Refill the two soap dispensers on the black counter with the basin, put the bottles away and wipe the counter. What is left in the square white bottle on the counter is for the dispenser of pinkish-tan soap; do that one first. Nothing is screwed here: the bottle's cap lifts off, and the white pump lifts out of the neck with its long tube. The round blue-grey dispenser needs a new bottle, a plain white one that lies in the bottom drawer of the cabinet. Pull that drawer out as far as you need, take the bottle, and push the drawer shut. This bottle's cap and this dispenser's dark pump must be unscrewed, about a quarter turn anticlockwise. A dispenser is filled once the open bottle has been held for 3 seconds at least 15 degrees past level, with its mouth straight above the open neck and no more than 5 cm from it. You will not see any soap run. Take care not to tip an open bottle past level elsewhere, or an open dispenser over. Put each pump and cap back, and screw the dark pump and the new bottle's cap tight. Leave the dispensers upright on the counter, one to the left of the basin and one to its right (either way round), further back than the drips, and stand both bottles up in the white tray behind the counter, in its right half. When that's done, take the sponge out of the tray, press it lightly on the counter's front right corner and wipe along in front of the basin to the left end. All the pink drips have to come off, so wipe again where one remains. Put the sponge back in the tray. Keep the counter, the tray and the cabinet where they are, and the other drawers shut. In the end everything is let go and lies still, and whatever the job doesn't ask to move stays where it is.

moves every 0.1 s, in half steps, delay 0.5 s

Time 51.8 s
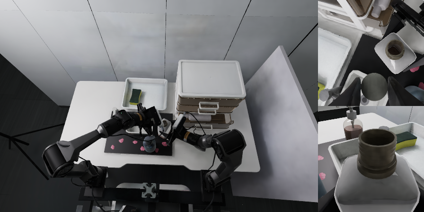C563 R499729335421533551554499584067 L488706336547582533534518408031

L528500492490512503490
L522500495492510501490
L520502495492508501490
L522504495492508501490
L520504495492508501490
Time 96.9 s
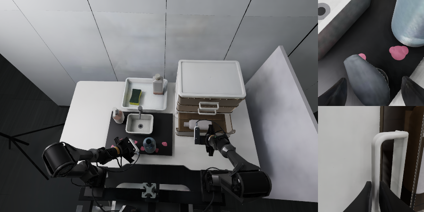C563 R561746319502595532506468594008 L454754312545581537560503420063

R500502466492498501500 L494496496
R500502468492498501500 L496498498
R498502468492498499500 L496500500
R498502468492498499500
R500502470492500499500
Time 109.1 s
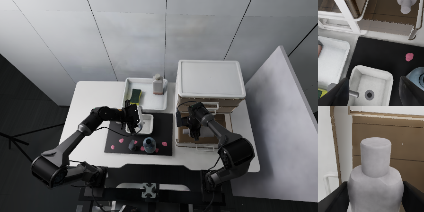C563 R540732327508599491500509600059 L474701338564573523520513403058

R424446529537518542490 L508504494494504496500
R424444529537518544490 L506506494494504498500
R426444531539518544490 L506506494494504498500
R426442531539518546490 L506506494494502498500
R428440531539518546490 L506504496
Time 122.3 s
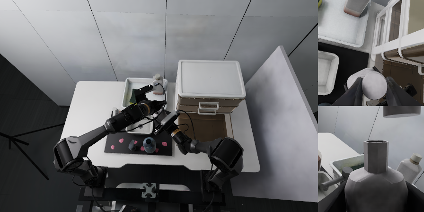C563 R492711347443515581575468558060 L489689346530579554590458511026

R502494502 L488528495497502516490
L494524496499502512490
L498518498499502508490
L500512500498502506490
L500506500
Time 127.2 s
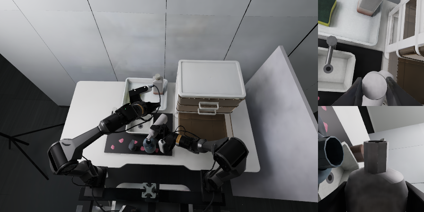C563 R484717324412522542490405530060 L480691345525582552593466510026

R502492504525502484490
R500490502533502480490
R500490502537502478490
R500490502539502476490
R500488500538502474490
R500488500538502474490
R498486500537502476490
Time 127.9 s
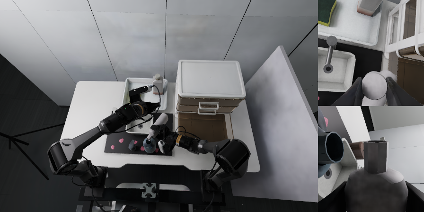C563 R484716325413524544485404522060 L480691345525582552593466510026

R496486500537502478490
R496488500529500482490
R496488500523500485490
R496490500515500491490
R496492500510500495490
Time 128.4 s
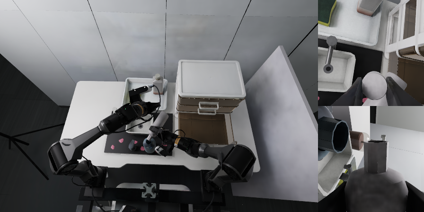C563 R484714324418526551469405498060 L480691345525582552593466510026

R494492502
R494492502
R494492502
R494492502
R494492502
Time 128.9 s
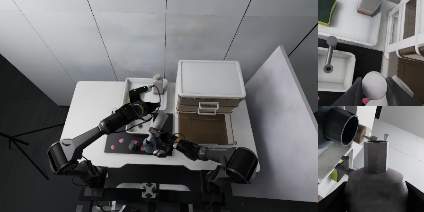C563 R484714324421527555458411483060 L480691345525582552593466510026

R496492502
R496494502
hold
hold
hold
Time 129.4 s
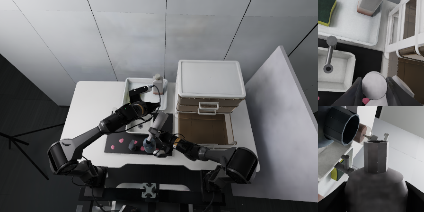C563 R484713324421527555458411482060 L480691345525582552593466510026

hold
hold
hold
hold
hold
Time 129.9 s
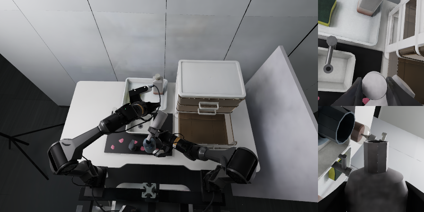C563 R484713324421526555458411482060 L480691345525582552593466510026

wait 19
R500504500490500507490 L514500501502508498490
R502508502483498511490 L528500500504518498490
R502512502471498520490 L536500500506524496490
R502516502463498524490 L538502500506526498490
R500518500460498529490 L526506500504518500490
R500520498458498529490 L514506501502510500490
R500518496456496529490 L506508502
R500518494456496529490 L504510502
R501518492456498529490 L504508502
R502516494456500531490 L504508502
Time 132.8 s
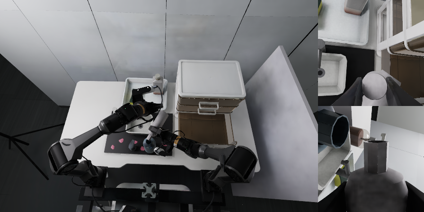C563 R484714325418526552467406496060 L485690345533579551593462498026

R506510502458504531490 L502506502
R508508507458510531490 L502506502
R511502515460516531490 L502504502
R513500519462520530490
R518496527462526530490
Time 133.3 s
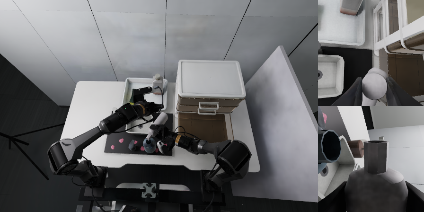C563 R483716325413523544486404523060 L486691345535579551592462496026

R520494531464528530490
R520496533464530530490
R518496533466530530490
R516494533466530530490
R516492535466530530490
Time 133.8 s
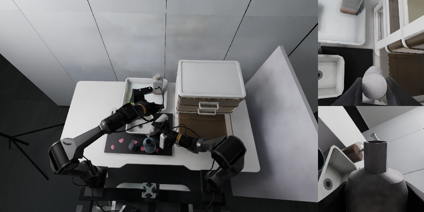C563 R484715328413517547508412546060 L486692345534579550593463495026

R516490537468530530490
R516490537470530530490
R516490537470530530490
R516490533472528528490
R512492525479522523490
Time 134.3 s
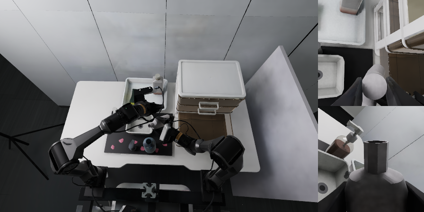C563 R487713335422513561536428560060 L486692345534579550593463495026

R511492521483518519490
R509492517485516517490
R509492517485516517490
R507492516487514515490
R509492515489514515490
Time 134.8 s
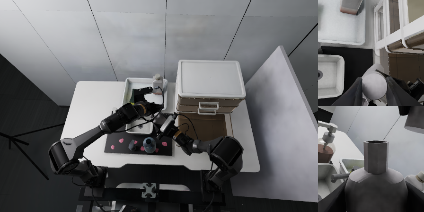C563 R490711342433512574560449562060 L486692345534579550593463495026

R507490516489512515490
R507492510491508511490
R502494504494504506490
R502496500
hold
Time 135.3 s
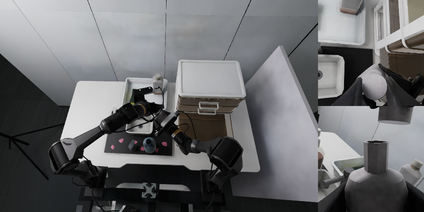C563 R492710346441513580571462559060 L486692345534579550593463495026

R500496500
R500496500
hold
hold
hold
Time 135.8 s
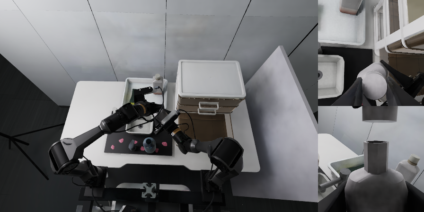C563 R492710348444514581575468557060 L486691345534579551593463495026

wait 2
L500506500
L500514500
L502518500500502498490
L500524500
L500520500
L500516498
L500516498
L500518498
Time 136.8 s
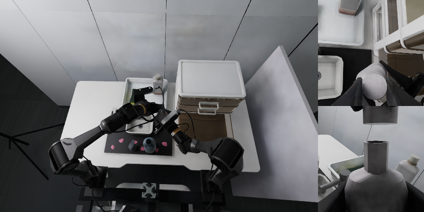C563 R492710348444514582576468557060 L487692345535579551592462495026

L500520498
L500520498
L500520500
L502522500
L506524500
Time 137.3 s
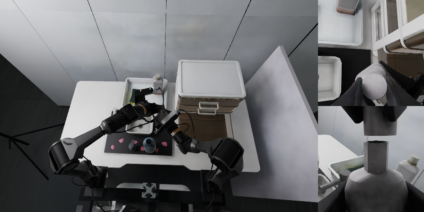C563 R492710348444514582576468557060 L488694346537578551592461494026

L508524499
L506524498
L506522498
L506520498
L506520498
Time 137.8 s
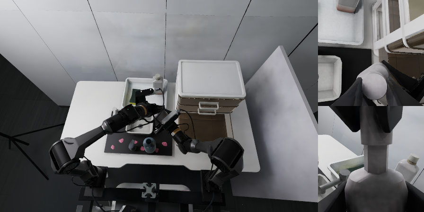C563 R493710348444514582576469557060 L488696346536579550592461495026

L506520498
L506520498
L504514498
L502510498
L500508498
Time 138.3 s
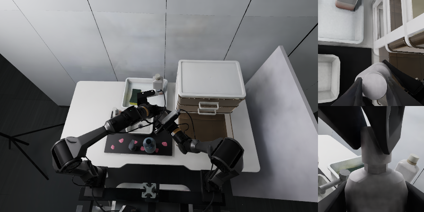C563 R493710348444514582576469557060 L489699346536579550592461495026

L500510498
L500508498
L500508498
L500508498
L500508498
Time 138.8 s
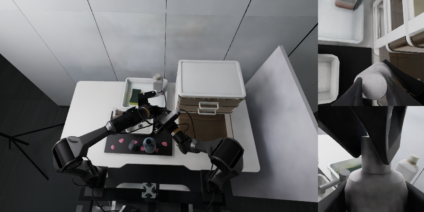C563 R493710348444514582576469557060 L490701346536579550592461495026

L500506498
R500496498 L500504498
R500496498 L500504498
R500496498
R500496498
R500496498
